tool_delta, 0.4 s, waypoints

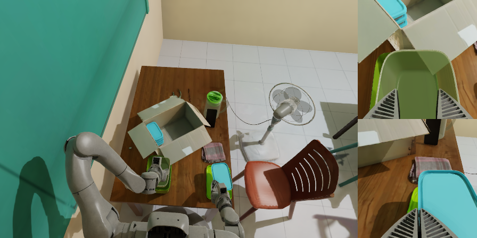R 231 1307 433, -7 63 78, 100 -1 10, 1. L -91 1218 476, 9 86 50, 99 -4 -11, 61. Camera 1420, 1 82 57, 100 -1 0

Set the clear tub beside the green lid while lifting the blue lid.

R507500497500501501499 L502506493500501501510
